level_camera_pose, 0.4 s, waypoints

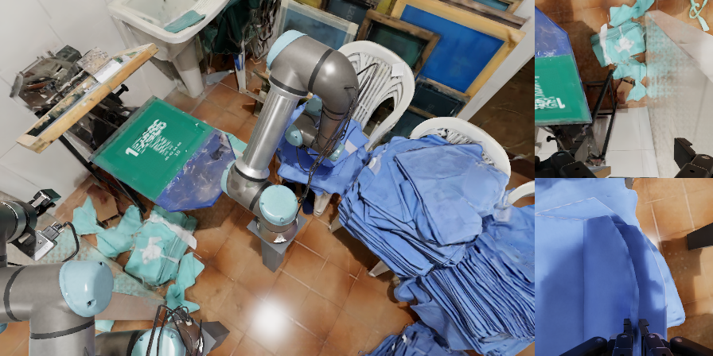R 182 1234 736, -1 100 0, -72 0 -70, 9. L -523 650 205, -39 87 31, -62 1 -78, 88. Camera 1081, 0 91 42, 100 0 0
R545809434499600500428500430009 L369663301461587531438501422088

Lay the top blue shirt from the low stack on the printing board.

R544771434499600500428500430000
